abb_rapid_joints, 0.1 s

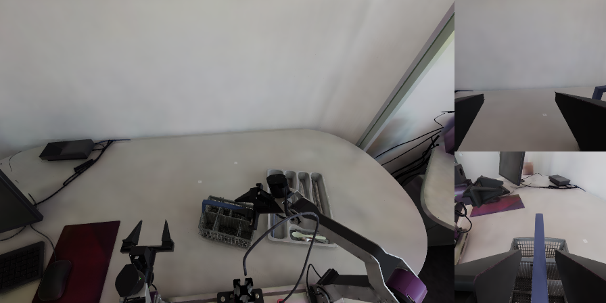R joints 33 77 52 -10 -34 -21, 269 -12 236, 28 82 -50, 95 -32 1, 40. L joints 4 0 2 -1 8 0, 236 284 224, 100 -6 3, -6 -100 -2, 87. Camera -56 38 906, 66 -4 -75, -8 -100 -2
T_ROB_R: MoveAbsJ [33.1,76.6,52.0,-10.4,-34.0,-21.1], vmax, fine, tool0;
T_ROB_R: g_MoveTo 39.6;
T_ROB_L: MoveAbsJ [4.1,0.4,2.0,-0.7,8.2,0.0], vmax, fine, tool0;
T_ROB_L: g_MoveTo 87.0;

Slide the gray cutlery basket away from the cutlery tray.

T_ROB_R: MoveAbsJ [34.8,79.7,52.5,-8.0,-32.4,-20.0], vmax, fine, tool0;
T_ROB_R: g_MoveTo 40.3;
